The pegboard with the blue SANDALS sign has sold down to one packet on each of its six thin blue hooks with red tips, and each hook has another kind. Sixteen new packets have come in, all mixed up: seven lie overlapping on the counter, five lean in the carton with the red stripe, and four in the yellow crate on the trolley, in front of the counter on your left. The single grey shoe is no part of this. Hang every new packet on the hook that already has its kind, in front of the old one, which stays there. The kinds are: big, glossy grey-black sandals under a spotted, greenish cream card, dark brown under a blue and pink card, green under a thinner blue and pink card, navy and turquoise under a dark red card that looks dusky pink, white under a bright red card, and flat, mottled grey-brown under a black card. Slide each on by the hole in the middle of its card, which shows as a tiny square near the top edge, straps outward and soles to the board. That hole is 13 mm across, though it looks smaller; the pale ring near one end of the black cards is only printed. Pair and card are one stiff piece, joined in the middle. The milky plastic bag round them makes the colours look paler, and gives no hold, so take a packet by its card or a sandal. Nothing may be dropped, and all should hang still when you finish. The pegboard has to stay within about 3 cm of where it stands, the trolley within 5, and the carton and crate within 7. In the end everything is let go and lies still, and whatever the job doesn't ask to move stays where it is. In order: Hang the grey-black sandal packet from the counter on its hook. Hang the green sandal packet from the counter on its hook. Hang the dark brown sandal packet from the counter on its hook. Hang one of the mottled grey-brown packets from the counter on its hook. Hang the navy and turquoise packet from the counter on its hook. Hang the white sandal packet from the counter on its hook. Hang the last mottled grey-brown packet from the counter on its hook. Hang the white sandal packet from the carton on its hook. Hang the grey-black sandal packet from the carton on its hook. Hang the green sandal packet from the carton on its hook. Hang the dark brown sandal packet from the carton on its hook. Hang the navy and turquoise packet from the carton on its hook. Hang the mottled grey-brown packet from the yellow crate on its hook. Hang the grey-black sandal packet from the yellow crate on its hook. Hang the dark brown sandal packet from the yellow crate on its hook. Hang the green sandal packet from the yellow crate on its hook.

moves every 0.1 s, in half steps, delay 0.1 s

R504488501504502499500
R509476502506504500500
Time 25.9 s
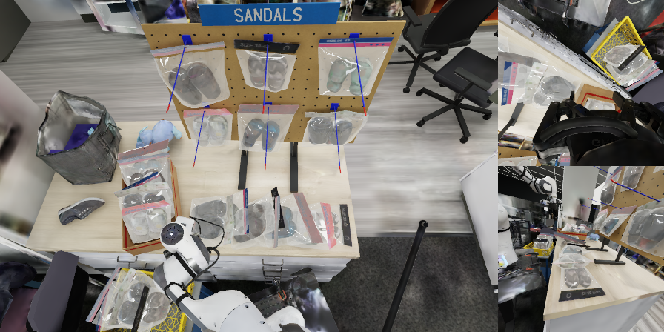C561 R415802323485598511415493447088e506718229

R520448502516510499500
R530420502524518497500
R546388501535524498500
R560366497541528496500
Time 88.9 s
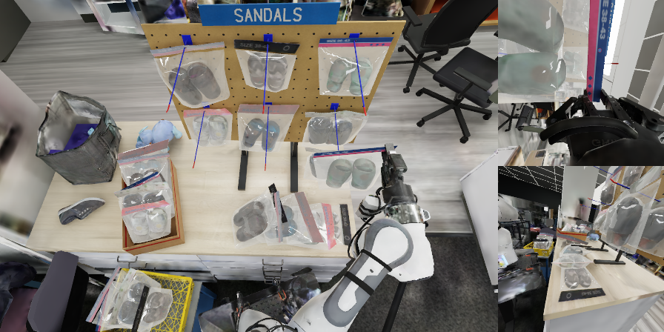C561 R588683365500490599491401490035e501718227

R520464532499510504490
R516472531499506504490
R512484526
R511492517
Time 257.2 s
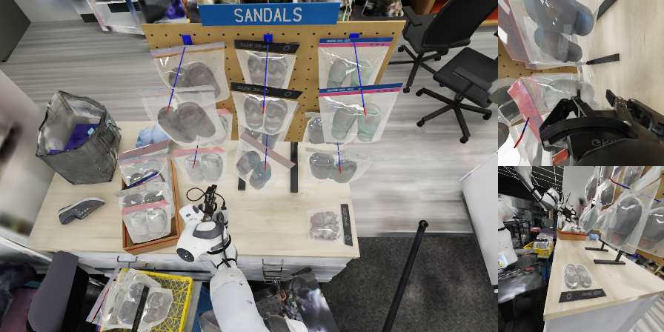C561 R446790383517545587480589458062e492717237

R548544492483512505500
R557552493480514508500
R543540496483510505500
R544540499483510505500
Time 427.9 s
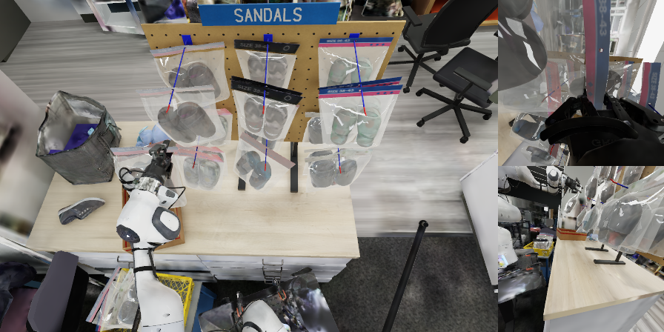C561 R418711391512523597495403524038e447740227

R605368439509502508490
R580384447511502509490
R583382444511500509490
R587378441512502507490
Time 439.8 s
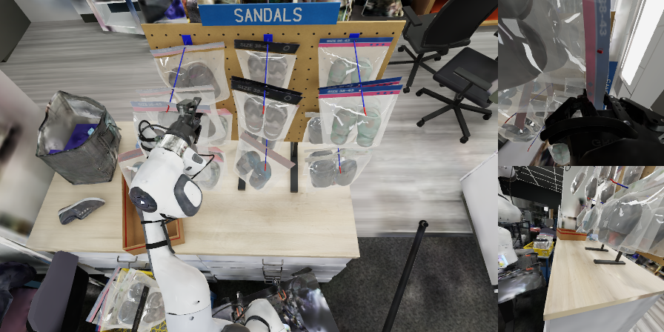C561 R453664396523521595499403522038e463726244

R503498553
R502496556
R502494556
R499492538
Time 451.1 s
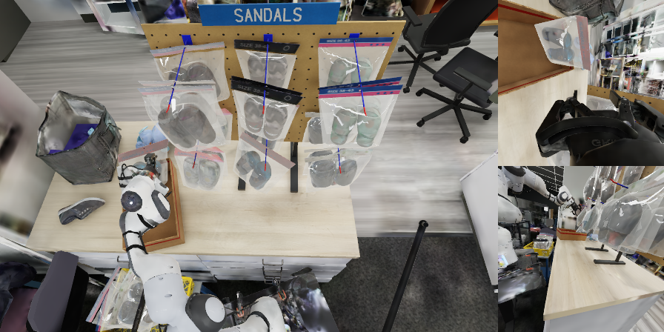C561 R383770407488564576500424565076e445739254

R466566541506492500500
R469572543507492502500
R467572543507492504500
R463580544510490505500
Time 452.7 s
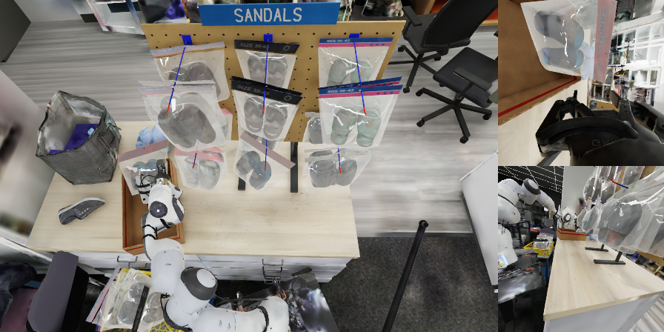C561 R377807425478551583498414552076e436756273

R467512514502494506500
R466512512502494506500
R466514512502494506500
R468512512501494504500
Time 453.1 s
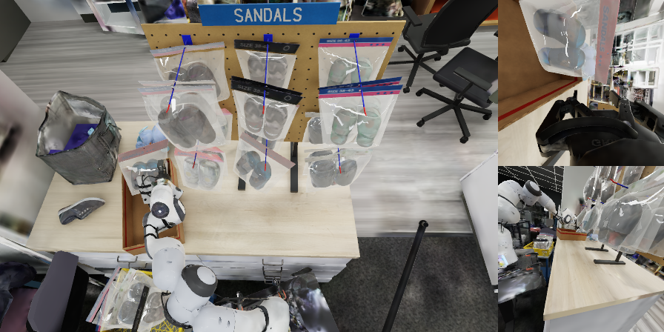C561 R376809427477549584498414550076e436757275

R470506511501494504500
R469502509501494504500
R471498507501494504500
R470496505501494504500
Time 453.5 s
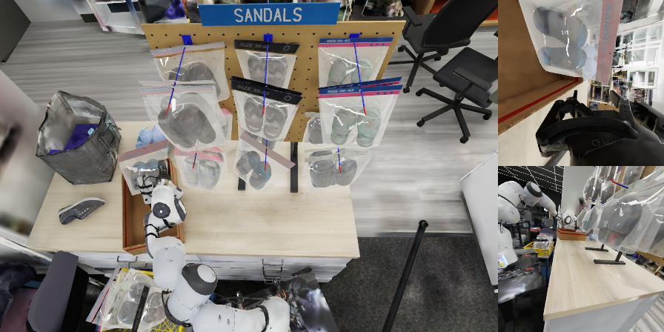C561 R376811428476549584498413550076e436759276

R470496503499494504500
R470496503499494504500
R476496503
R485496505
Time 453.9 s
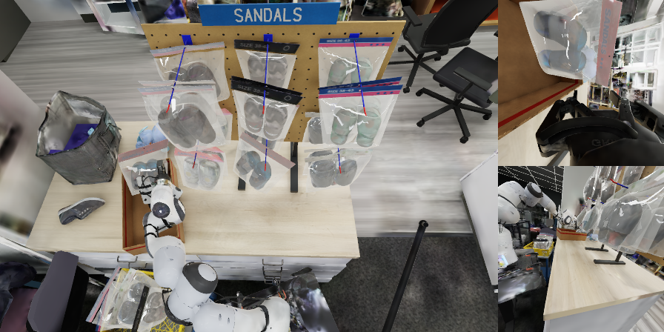C561 R373811428474548584498413550076e436759277

R492498502e496506501
hold
hold
R499504496
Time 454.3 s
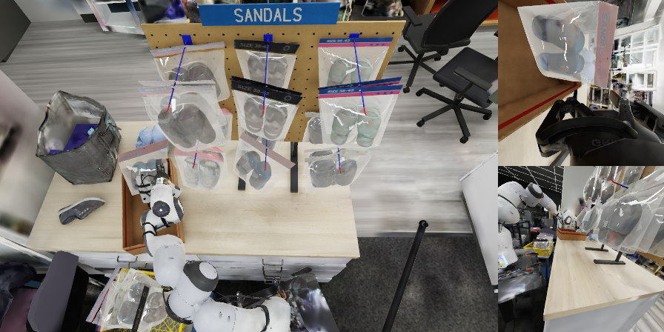C561 R373810429473548584499413549076e436760278

R501504496
R501504498
hold
hold
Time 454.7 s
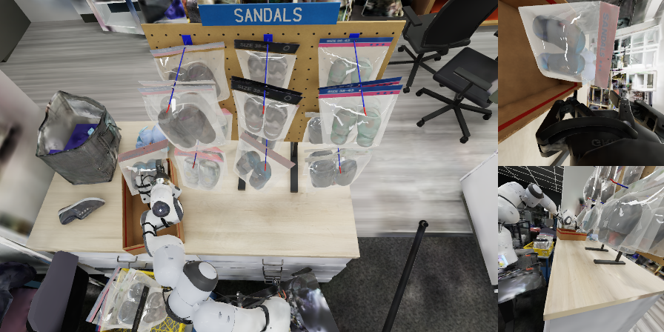C561 R372811429473548583498413549076e436760278

hold
hold
hold
R504498499
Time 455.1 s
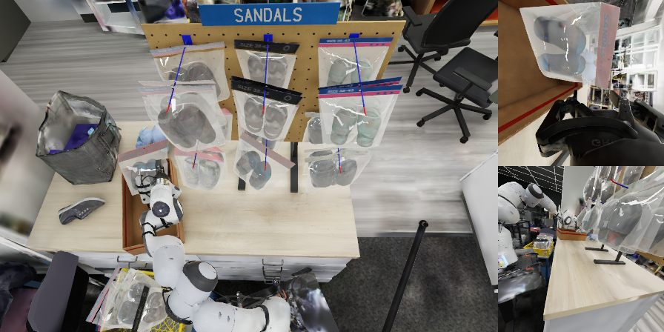C561 R372811428473548583498413550076e436760278

R504498501
hold
hold
hold
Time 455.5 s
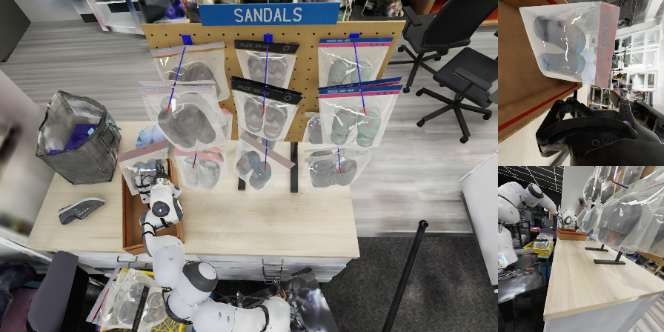C561 R372811428473548583498413550076e436760278

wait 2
R500502487497500497500
R501504475494500495500
R500508446488498489474
R501512420483496486474
R503510428484496490477
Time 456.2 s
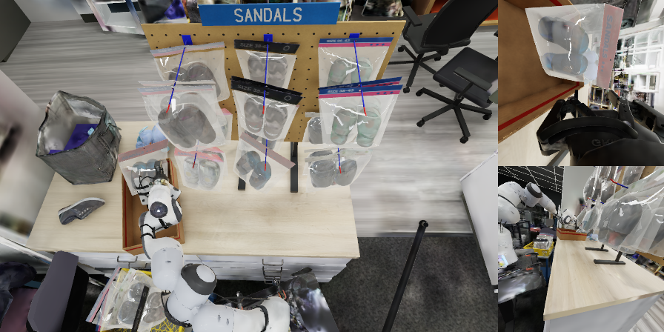C561 R372811425475551582495415552068e435759275

R508508416480496489487
R517510409478496488495
R520510398475494485500
R519512388475494485500
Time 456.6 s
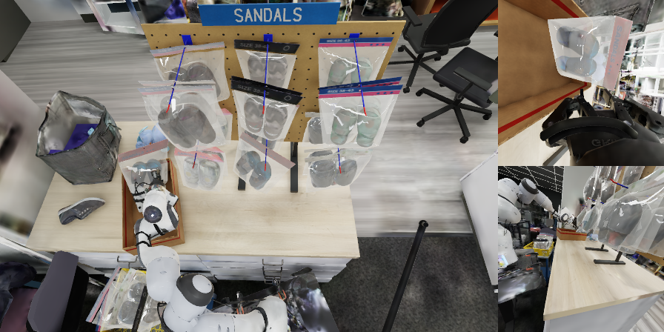C561 R371813415477559578489419558050e435755267

R519514382473492485500
R521514381473494485500
R519514411478494488500e531450449
R520514413478496490500
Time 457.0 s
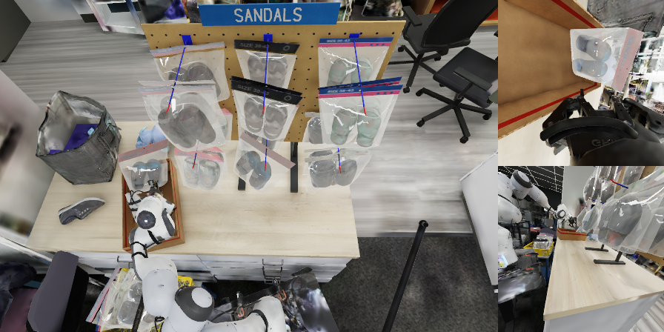C561 R371813400479568570482427566049e437748256

R521516410478496490500
R520518400476498489500
R518514420481498491500
R516514416481500491500
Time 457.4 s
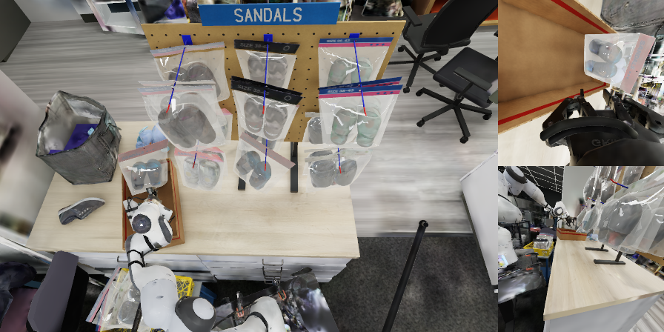C561 R372814388482576563478434572049e440744249

R520516413479502492500
R521518402476504490500
R518514421481504493500
R519514417480504496500
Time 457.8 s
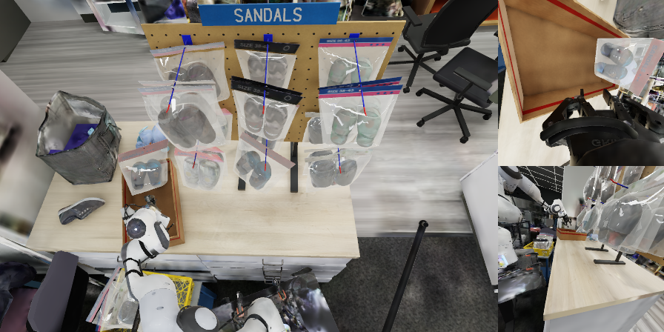C561 R372815376485582556475442578049e443741242

R524516413477506494500
R528518404473508493500e538470466
R523516424479508494500e532476474
R525520424480508496500
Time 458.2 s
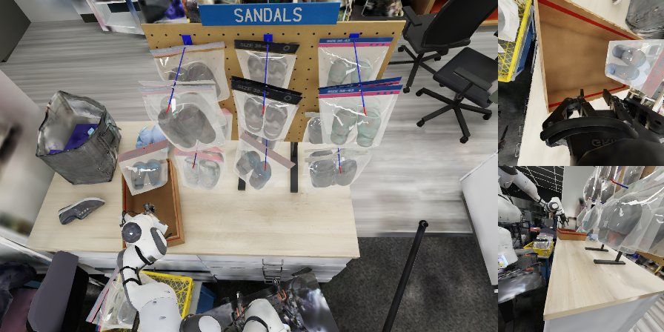C561 R374816364488587547475451584049e446738237

R528528420478508496500
R535534414475508495500
R534548412477506494500
R535560416479506494500
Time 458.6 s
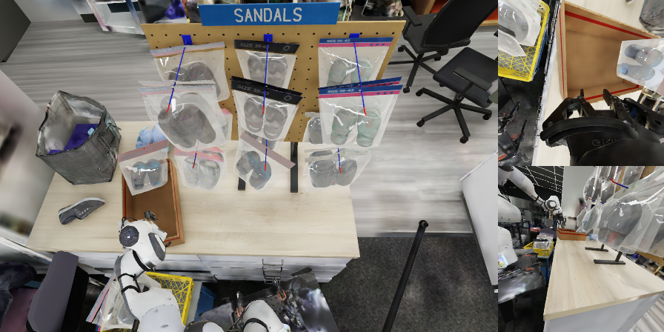C561 R376818353490592539477460589049e450735233

R531556436484504494500
R529564456488504495500
R523562472493502496500
R517564480495502497500
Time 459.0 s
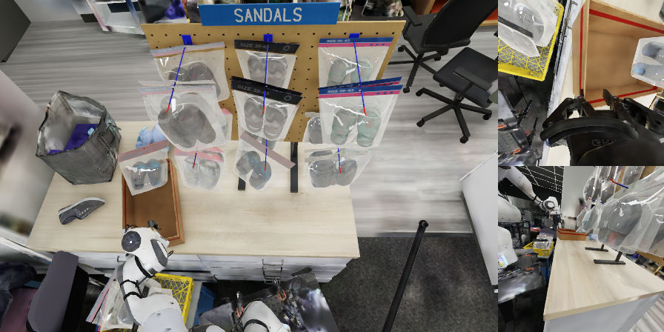C561 R379825345493594532477467592049e452734231

R509552487e494502508
R501548496
R499542502
R498542509
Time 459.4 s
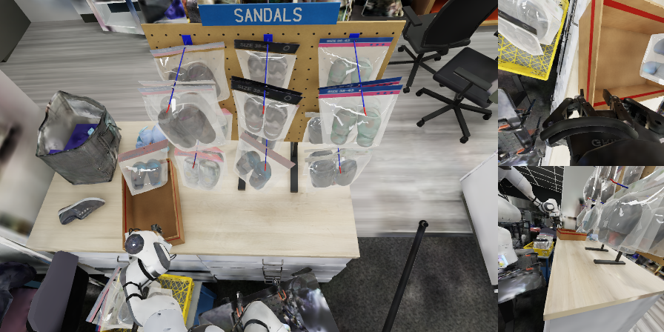C561 R381831342494595530477469592049e452734230

R499540511
R500540513
R500538513
R500538513
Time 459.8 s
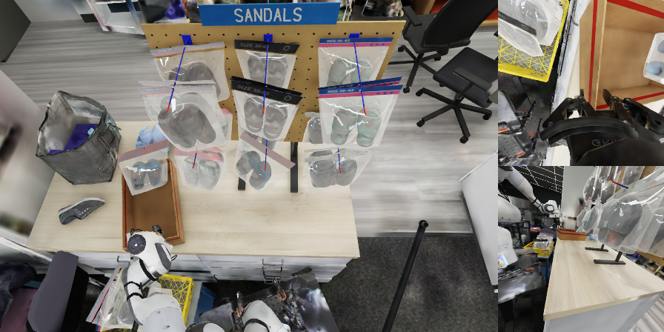C561 R380834342493595529478470593049e451735231

R500534513
R501528510
R501522510
R500520508
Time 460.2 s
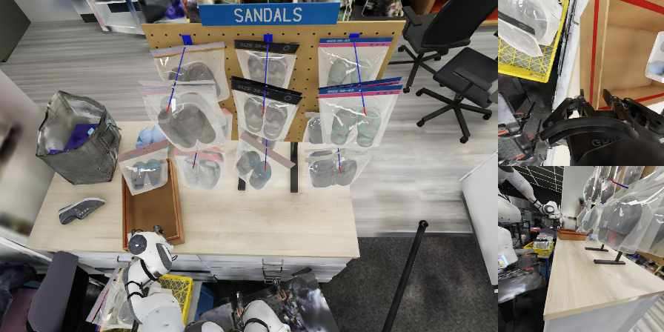C561 R380836342493595529479470593049e450735232

R500518508
R500518508
R500516508
R502512506
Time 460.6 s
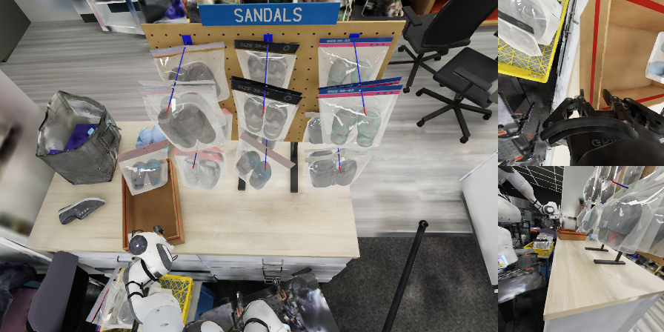C561 R380838343493595530478469593049e450736232

R499504504
R498500501
hold
R498498499
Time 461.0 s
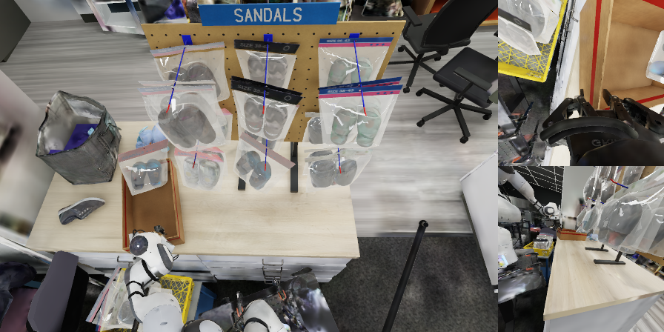C561 R380839344494595531477469592049e449736233

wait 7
R499498496
R502498491
R504498484
R508498477
R513498467
R520498461
R525498457
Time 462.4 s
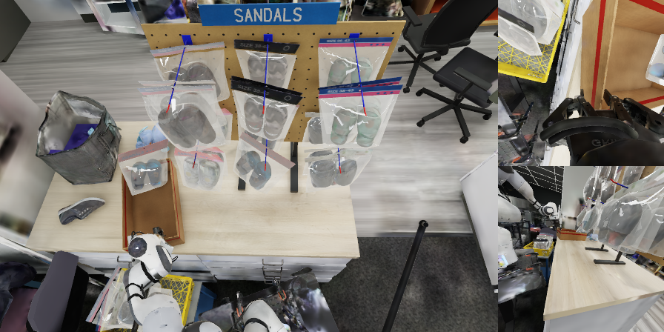C561 R380839341493595531476469592049e449736231

R526498455
R523498466499506502500
R523504460496506501500
R524508455494506502500
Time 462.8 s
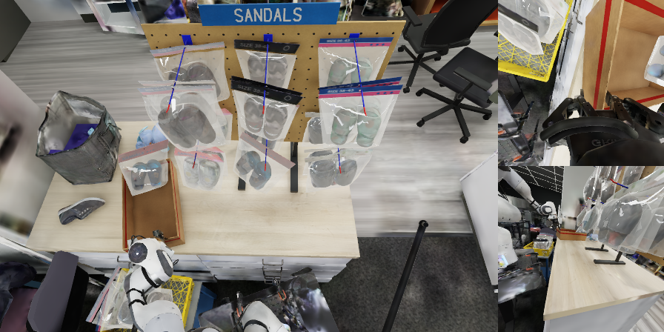C561 R381838339493594533475467591050e451735228

R525510453492506500500
R524512453492506500500
R523514451492506500500
R524516449491506498500
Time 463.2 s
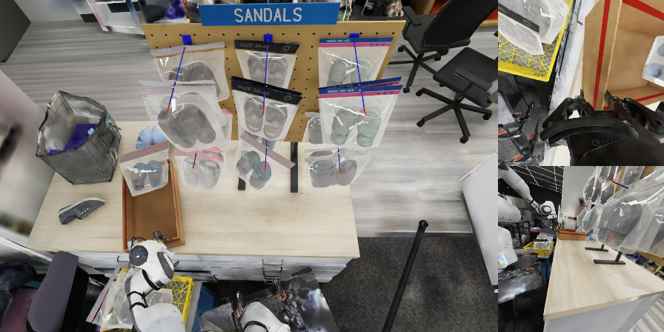C561 R381837337492594534476465591050e453735226

R526516448491506498500
R526518448489504499500
R524520449489504499500
R523520451489504499500
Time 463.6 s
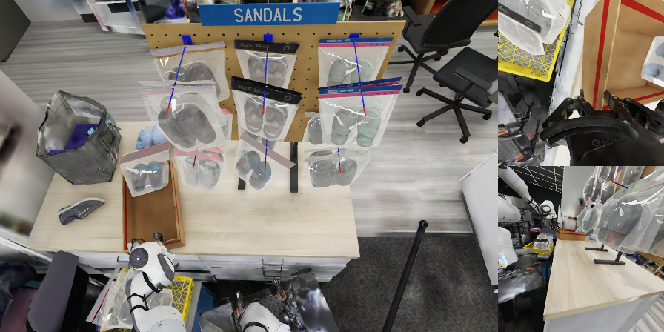C561 R382836336492594534476465590050e454734224

R522522454489506497500
R522522456489506497500
R523524458489506497500
R523524458489504497500
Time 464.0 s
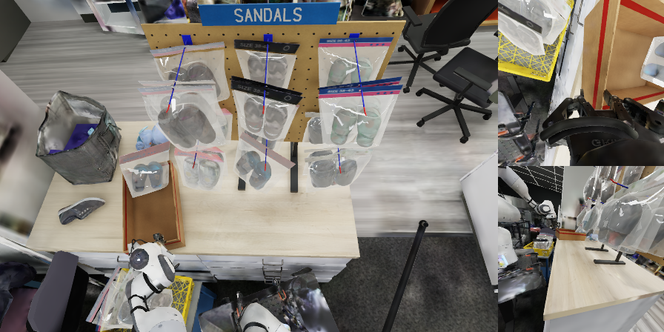C561 R382836335492593535476464590050e455734224

R523524458489504497500
R523524458489504497500
R523524458489504497500
R523524458489504497500
R523524458489504497500
R523524458489504497500
R523524458489504497500
R523524458489504497500
R500500500500500500500
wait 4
R502508499496502499500
R502514501493502498500
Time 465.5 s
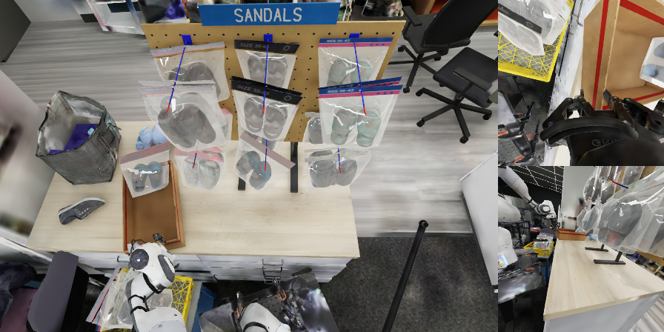C561 R382836335491593535476464590050e454734225

R504524499491504498500
R505532494489506497500
R506528479489506497500
R511526466491504497500
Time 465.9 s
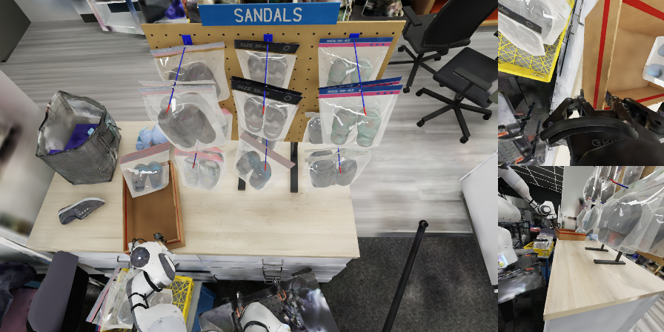C561 R382838336492594533476466591050e454734226

R513522452491504498500
R515524439491504498500
R520526427493504498500
R523530416491504497500
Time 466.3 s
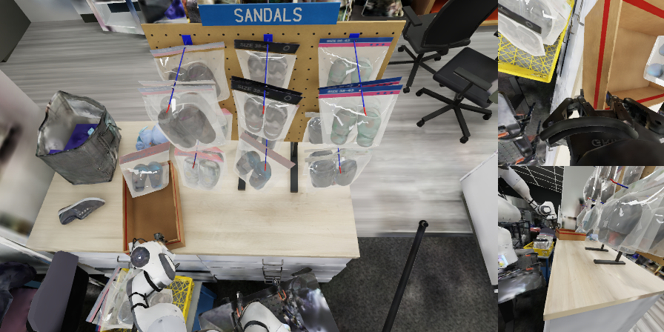C561 R382838335491594533477466591050e454734226

R524532413491504497500
R525536417488504495500
R526536427488504495500
R525536438488504493500
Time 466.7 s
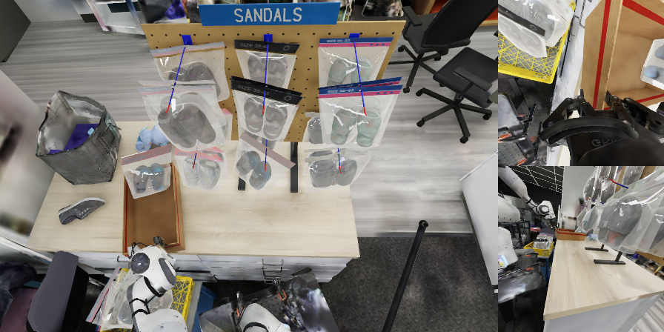C561 R382837332490593535478464591050e456733223

R521530458488504493500
R516522478488504493500
R514500490486504494500
R511476503488504493500
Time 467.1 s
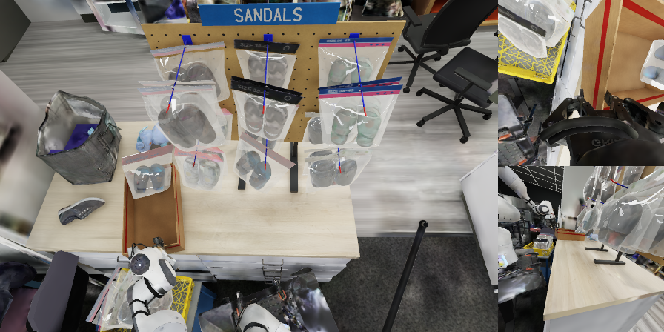C561 R382837331490593535478464591050e456733223

R510442505488502495500
R509410508493502496500
R506408505493502498500e526486490
R505420494495502497500
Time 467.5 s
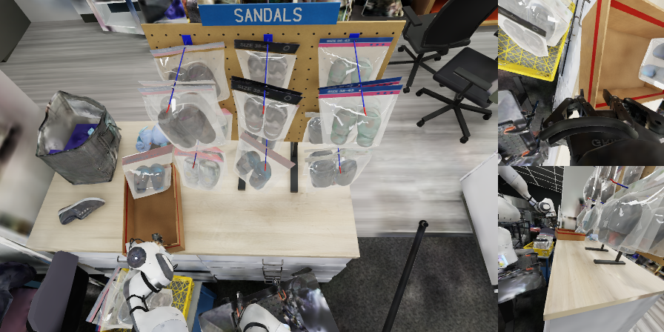C561 R382830333492595532478467592050e458732224

R507452489
R509476489
R512490490
R514494492
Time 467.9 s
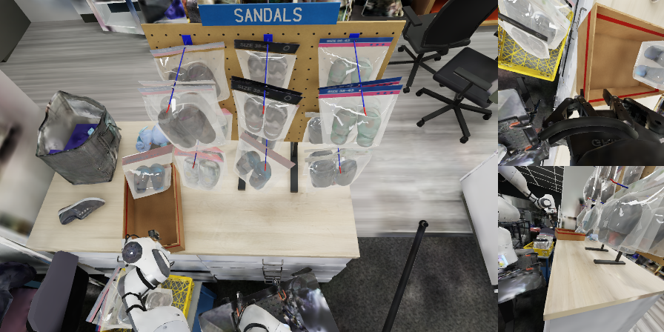C561 R381823333491595530478469592050e460731224

R515494493
R515494493
R511494497
R508496498
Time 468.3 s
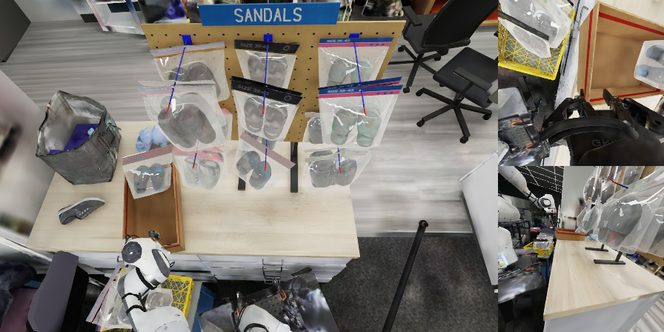C561 R382822332492595529478470593050e460731223

R506498500
hold
hold
hold
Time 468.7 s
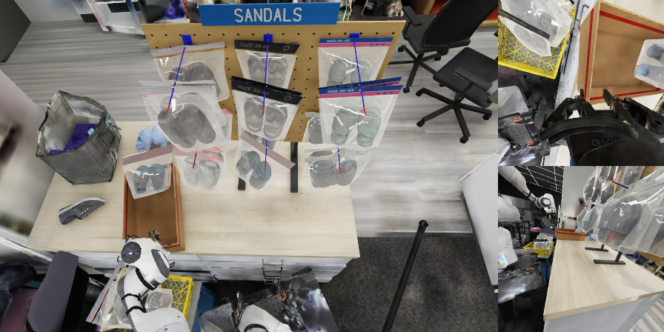C561 R383822332493595529477470593050e460731223

hold
hold
hold
hold
